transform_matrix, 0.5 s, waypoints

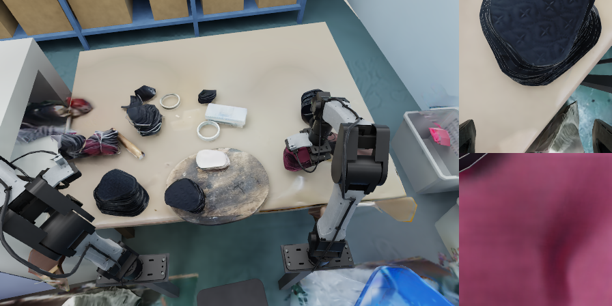R 336 -325 57, 0 0 -100, 99 11 0, 80. L 189 439 152, 26 -31 -92, -77 -64 0, 84. Camera -162 -13 861, 54 -2 -84, -7 -100 -2
right matrix: -0.108 0.994 0.003 0.336 0.994 0.108 -0.002 -0.325 -0.002 0.003 -1.000 0.057; gripper: 0.080
left matrix: 0.582 -0.771 0.257 0.189 -0.708 -0.637 -0.306 0.439 0.400 -0.004 -0.917 0.152; gripper: 0.084

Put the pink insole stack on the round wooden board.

right matrix: -0.059 0.998 -0.030 0.245 0.998 0.059 -0.014 -0.152 -0.012 -0.031 -0.999 0.049; gripper: 0.075
left matrix: 0.582 -0.771 0.259 0.189 -0.707 -0.637 -0.307 0.438 0.401 -0.005 -0.916 0.152; gripper: 0.083
